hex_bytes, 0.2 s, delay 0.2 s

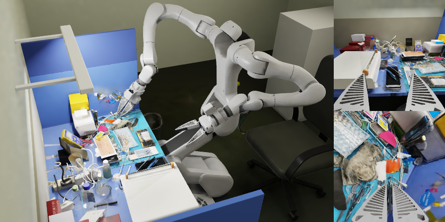R -280 1200 1729, -55 83 -8, -76 -47 45, 11. L 76 1066 1329, -86 39 -32, -34 1 94, 119. Camera 1228, 0 56 83, 100 0 0

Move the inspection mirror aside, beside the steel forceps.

800800800800800800E6680080080080080080002C
